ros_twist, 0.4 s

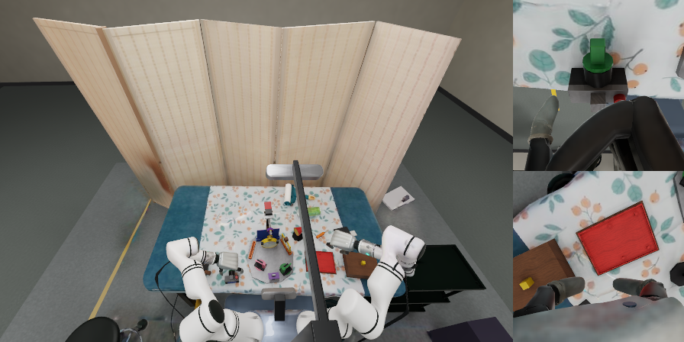R 327 -328 184, -1 -1 -100, 52 86 -1, 32, tips 1 94 117, -11 125 144, -15 84 77, -31 79 71, -50 84 67. L 269 213 63, -50 -4 -86, 7 -100 1, 89, tips 33 75 140, 45 150 142, 39 79 81, 55 75 68, 71 79 61. Camera -112 74 1216, 70 -1 -72, -2 -100 -1

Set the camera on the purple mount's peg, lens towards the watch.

right_twist: {linear: {x: 0.000, y: 0.000, z: 0.000}, angular: {x: 0.00, y: 0.00, z: 0.00}}
right_gripper: {position: 0.037}
right_thumb: {thumb_x: 0.000, thumb_y: 0.000, thumb_z: 0.000}
right_index: {index_x: 0.000, index_y: 0.000, index_z: 0.000}
right_middle: {middle_x: 0.000, middle_y: 0.000, middle_z: 0.000}
right_ring: {ring_x: 0.000, ring_y: 0.000, ring_z: 0.000}
right_little: {little_x: 0.000, little_y: 0.000, little_z: 0.000}
left_twist: {linear: {x: -0.002, y: 0.002, z: -0.003}, angular: {x: 0.00, y: 0.00, z: 0.01}}
left_gripper: {position: 0.094}
left_thumb: {thumb_x: 0.000, thumb_y: 0.000, thumb_z: 0.000}
left_index: {index_x: 0.000, index_y: 0.000, index_z: 0.000}
left_middle: {middle_x: 0.000, middle_y: 0.000, middle_z: 0.000}
left_ring: {ring_x: 0.000, ring_y: 0.000, ring_z: 0.000}
left_little: {little_x: 0.000, little_y: 0.000, little_z: 0.000}
